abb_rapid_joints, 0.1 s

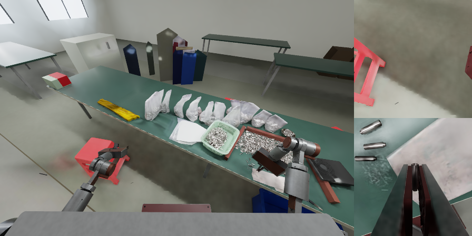R joints 112 -74 -68 -89 6 115 28, 388 -530 46, 0 0 -100, -79 -62 0, 4. L joints -82 -89 103 -101 15 46 -20, 560 425 13, 74 1 -67, 2 -100 1, 84. Torso joints 84. Base. Camera 63 -1 816, 72 0 -69, 1 -100 0
T_ROB_R: MoveAbsJ [111.7,-74.2,-68.1,-89.4,6.0,115.2,28.2], vmax, fine, tool0;
T_ROB_R: g_MoveTo 3.9;
T_ROB_L: MoveAbsJ [-81.8,-88.9,102.8,-100.9,14.8,46.3,-19.8], vmax, fine, tool0;
T_ROB_L: g_MoveTo 84.0;
Set_torso [84.0];
Set_base [0.0,0.0,0.0];

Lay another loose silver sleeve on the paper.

T_ROB_R: MoveAbsJ [108.3,-71.3,-68.9,-90.7,10.5,114.2,20.5], vmax, fine, tool0;
T_ROB_R: g_MoveTo 0.0;
Set_base [0.0,0.0,-0.1];
